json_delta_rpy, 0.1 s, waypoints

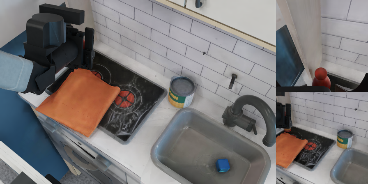R 430 135 104, 84 32 -44, 35 -94 -1, 58. Camera 113 -278 638, 46 33 -82, 58 -81 0

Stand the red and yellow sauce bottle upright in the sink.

{"arm": {"position": {"x": 5.7, "y": 1.9, "z": 5.8}, "rotation": {"roll": 0.4, "pitch": -0.8, "yaw": 0.0}, "grip": 0.66}}
